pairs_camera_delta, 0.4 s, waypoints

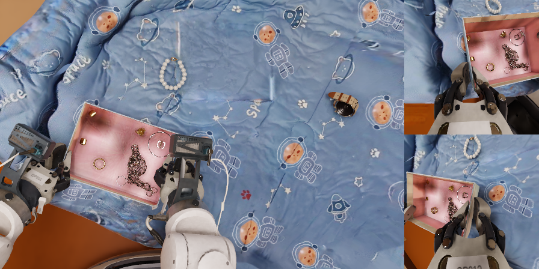R -55 45 821, -20 -61 77, 93 13 34, 8. L -261 37 807, 37 -56 74, 88 46 -9, 5. Camera 871, 10 -19 -98

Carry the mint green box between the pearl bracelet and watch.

R: position x=+3 y=-5 z=-39 rotation rx=-9.6 ry=-1.9 rz=-1.0 grip=-7 | L: position x=+5 y=-6 z=-45 rotation rx=-9.6 ry=-1.7 rz=-0.7 grip=-5
